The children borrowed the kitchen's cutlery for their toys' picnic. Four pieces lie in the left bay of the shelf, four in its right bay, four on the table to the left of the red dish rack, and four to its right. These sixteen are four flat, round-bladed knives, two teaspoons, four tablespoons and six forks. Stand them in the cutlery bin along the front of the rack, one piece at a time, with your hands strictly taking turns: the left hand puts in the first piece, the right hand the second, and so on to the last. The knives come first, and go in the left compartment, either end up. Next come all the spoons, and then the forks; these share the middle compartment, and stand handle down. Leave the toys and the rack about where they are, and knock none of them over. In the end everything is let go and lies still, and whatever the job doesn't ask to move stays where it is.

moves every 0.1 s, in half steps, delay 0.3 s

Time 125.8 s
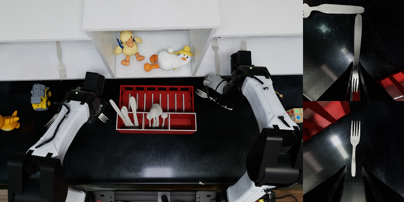C575 R562702310493600504546500589033 L438702299479597515561500579011

hold
hold
L476486493497506508500
L451470486494516515500
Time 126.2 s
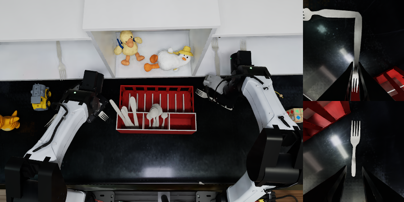C575 R562702310493600503546500589033 L438702299480597516562499579011

L429436480490542529500
L417406477484566540500
L450386485486592546500
L483380496486608549500
L525384505488618550500
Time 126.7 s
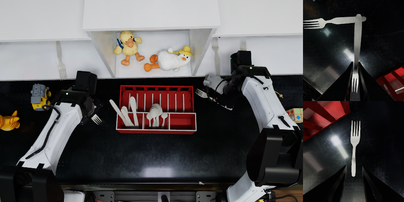C575 R562702310493600503546500589033 L430694294475596512573511568011

L555388511489624551500
L576394513492624550500
L586396513494622552500
L592406507496620555500
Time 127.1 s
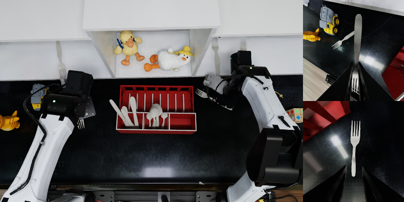C575 R562702310493600503546500589033 L433675293466591526594530518011

L597412504498618557500
L595424495497614561500
L596430491496612563500
L592442486497610568500
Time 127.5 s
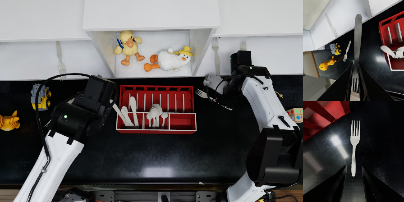C575 R562702310493600503546500589033 L450659293471583547576550459011

L593450484497608571500
L588460481498606577500
L587466482501602580500
L585480483502598586500
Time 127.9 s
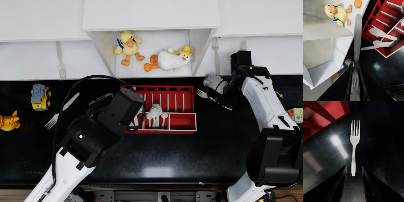C575 R562702310493600503546500589033 L468649290481577561523564426011

L586490484503596592500
L585506486503590599500
L583514489505588603500
L577538502507576609500
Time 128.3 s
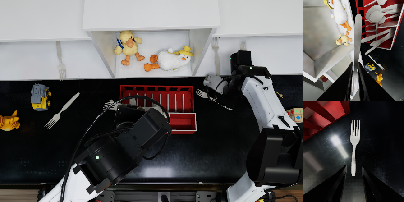C575 R562702310493600503546500589033 L483643285491571570459561432011

L570556514512566613500
L557578530515544602500
L537598535514526592500
L515602525511512566500
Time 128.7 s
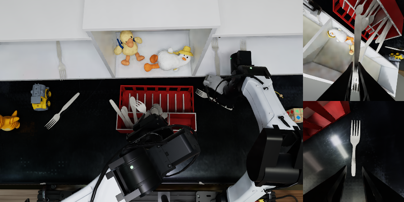C575 R562702310493600503546500589033 L497647283489565576412529463011

L506596512508506544500
L502584501506504526500
L504584498505502518500
L502592494503502517500
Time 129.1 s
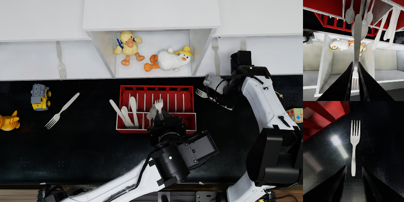C575 R562702310493600503546500589033 L502661287478556580403500474011

L500596493501500516500
L498594492500500514500
L498592492501500513500
L498568492502500511500
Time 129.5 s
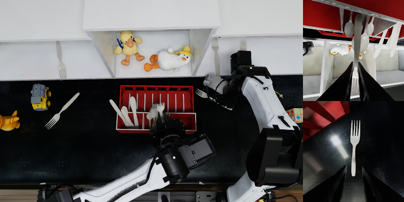C575 R562702310493600503546500589033 L503671287478554581403498475011

L496548492501500513500
L495532494503498509500
L495528497503498509500
L495528497503498509500
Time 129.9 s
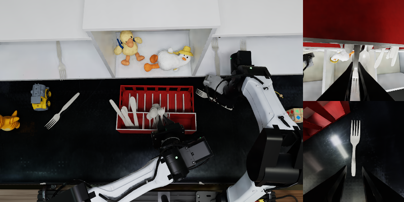C575 R562702310493600503546500589033 L503679287478554581403496476011

L495530497502498508500
L495524497503498507500
L497514498
hold
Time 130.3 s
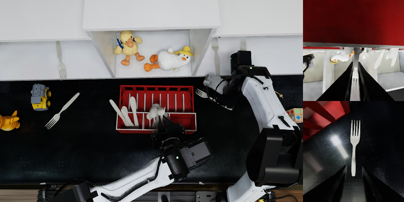C575 R562702310493600503546500589033 L503680286476554581403494476011

hold
hold
hold
hold
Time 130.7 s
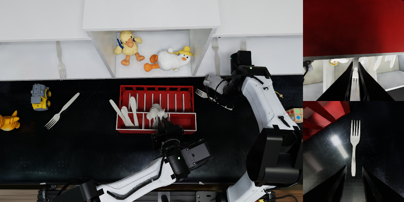C575 R562702310493600503546500589033 L503682286475552582404493475011

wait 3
R499522494 L500500500498500499519
R498544492 L500500500498500499519
R498552492 L505482486498500499510
R499548494 L509462470
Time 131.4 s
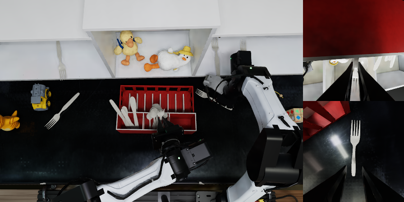C575 R562703309493600503547501589033 L503682286475552582404493475019

R498536499 L513442463
R499526502 L524424468503498488500
R499516504 L493400478498488474500
R499512504 L465380483494480462500
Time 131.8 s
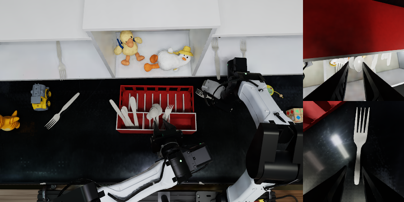C575 R562711307493600501547502588033 L502680281473553580404486476029

R499512504 L418380507491456438507
R498512503 L384386527489432417507
R499512502502500501495 L357418545491412411500
R499512502502500501495 L356446544493404408500
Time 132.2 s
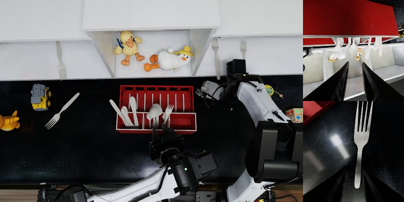C575 R562712307493600502547502588032 L497667278470557576405492469032

R497512501500500500491 L363474537498400411500
R497510498500500500491 L368488533500398415500
R497510498499500502491 L374502532505396419500
R497510498499500502491 L378512533509394419500
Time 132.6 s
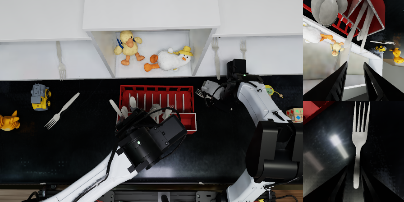C575 R562712307493600503547500588025 L470658288461573557437524426035

R497510498500498500492 L382530533513394421500
R497510498500498500493 L389544538513394424500
R497496501498498499495 L394576531506408434500
R498480506498498499495 L399606527496420442500
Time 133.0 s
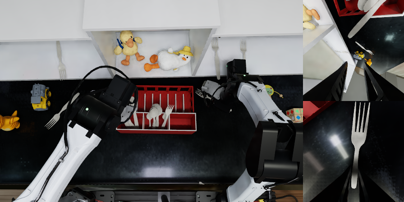C575 R562712307493600503547500588012 L445662295461585535500538408035

R499462509500500500495 L404628516488436450500
R499442519503500499506 L407632512486446457500
R498436530510498500500 L416622503490458462500
R500434536514498500500 L422612500495466465500
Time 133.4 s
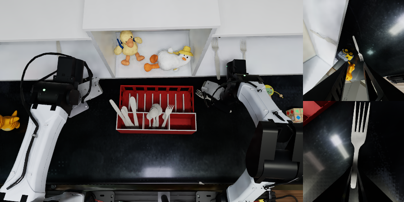C575 R562712305493600499547504588011 L423677301469593520553534423035

R498446530514498500500 L443586498499476470500
R500452532516498499500 L460568499501484474500
R500454532516498499500 L486536500501494481500
R500454532516498499500 L500514500503498485500
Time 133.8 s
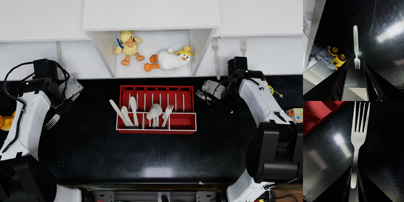C575 R562708305493600496547507588011 L406697301479597509574522437035

R500456532516498499500 L508502503503502488500
R498456530516498499500 L506500502504502491500
R499462526514498500500 L505498503503502492500
R499472516510498500500 L503498502503502492500
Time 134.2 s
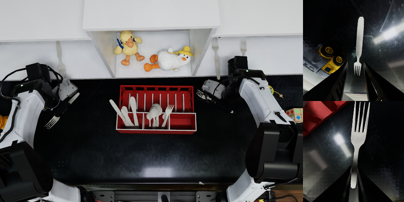C575 R562707306493600497547506588011 L404701301483598508578518440035

R497486508 L503498502503502492500
hold
L502496501
hold
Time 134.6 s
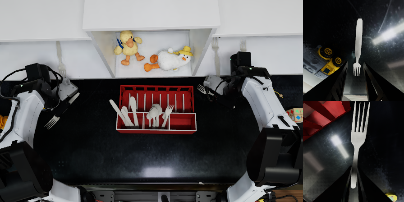C575 R562702309493600503547500588011 L404702301486599509578517440035

hold
L499496502
L499496502
L499496502
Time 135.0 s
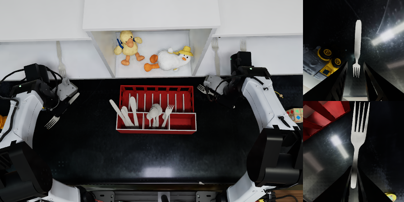C575 R562702309493600503547500588011 L404702301488599509578515439035

hold
hold
L499496502
L499496502
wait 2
L499496502
L499496502
L499496502
L499496502
hold
R525492474500508500500 L499496502
R552482449500514500500 L499496502
R584484405499524502500 L498496503
R607496377497532501500
R596524374494532501500 L499498502
R577546391496528502500
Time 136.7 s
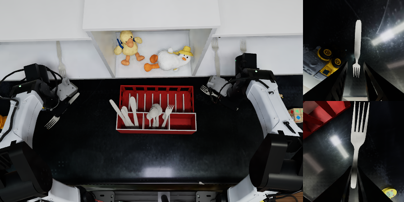C575 R569699303494600505553499585011 L404702301488599509578515439035

R543566427493516503500
R516576453493506503500
R498566474495500504500
R494562474489500505500
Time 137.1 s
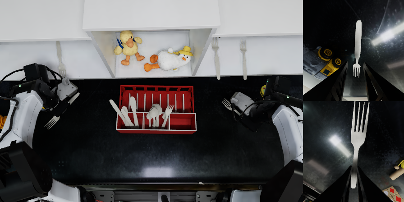C575 R584702287495600506567498574011 L404701302488599510578516439035

R494552474489502505500
R494542474489502505500
R494534474489502505523
R495532475489502505523
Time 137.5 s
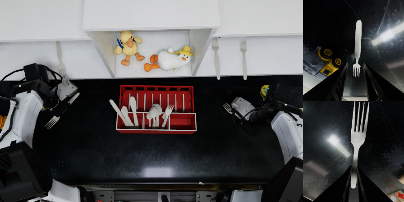C575 R585707287496600509566496575011 L404701302488599510578516439035

R495532475489502505512
R494532477489502505500
R495526479492502504500
R498514489
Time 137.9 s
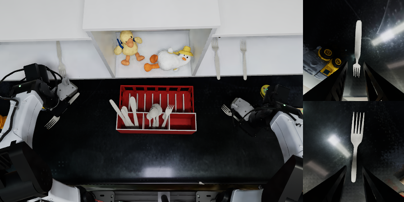C575 R584708286496600508566497575033 L404701302488599510578516439035

R499482494
R499456497
R490428515495502497510
R488400545500504490510
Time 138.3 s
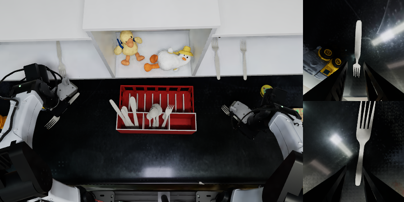C575 R584711284495600504567500574033 L404701302488599510578516439035

R475420580497508476505
R454456588489510466500
R455494573485514465500
R467514552485518465500
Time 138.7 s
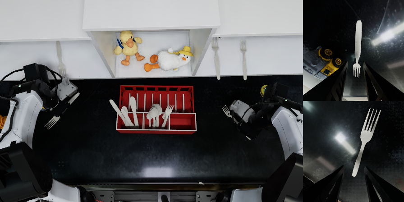C575 R581702285495600496567507574042 L404701302487599510578516439035

R489502534494516474500
R502490526502512482500
R506482519505508489500
R504484515506506492500
